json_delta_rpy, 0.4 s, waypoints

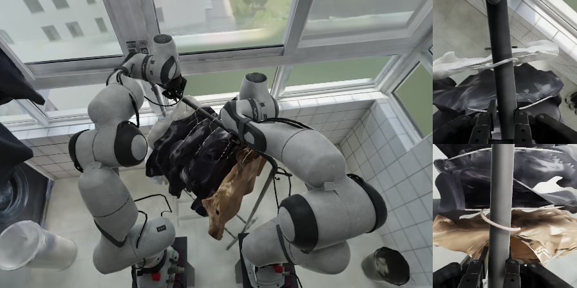R 409 -153 1371, -8 7 -99, 73 -68 -11, 24. L 685 128 1356, 6 -2 -100, 68 -74 5, 24. Camera -142 -19 2300, 50 -3 -86, -6 -100 0

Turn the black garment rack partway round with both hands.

{"right": {"position": {"x": -0.2, "y": 0.3, "z": -0.2}, "rotation": {"roll": 0.0, "pitch": 0.2, "yaw": -1.3}, "grip": 0.00}, "left": {"position": {"x": 5.9, "y": -5.1, "z": 0.0}, "rotation": {"roll": 0.1, "pitch": -0.1, "yaw": -2.5}, "grip": 0.00}}
